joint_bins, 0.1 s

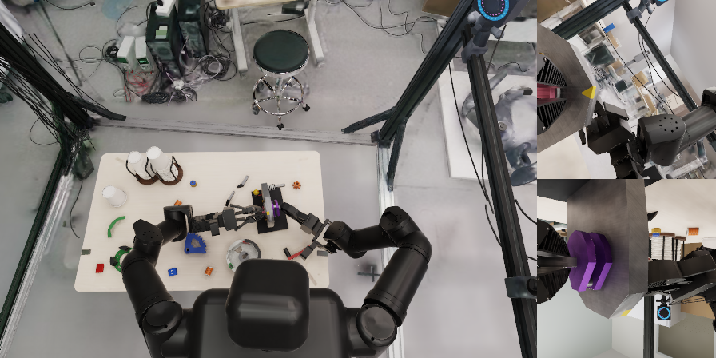R joints 104 -141 -38 -96 10 18 -61, 418 -60 90, 58 81 0, 0 0 100, 10. L joints 124 144 66 -52 23 -71 6, 390 32 112, 18 -98 1, -84 -16 -51, 10. Camera 48 -5 1288, 38 0 -93, 0 -100 -1

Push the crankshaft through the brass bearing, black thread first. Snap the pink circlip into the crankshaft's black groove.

128 128 128 128 128 128 128 67 127 128 128 127 128 130 127 67
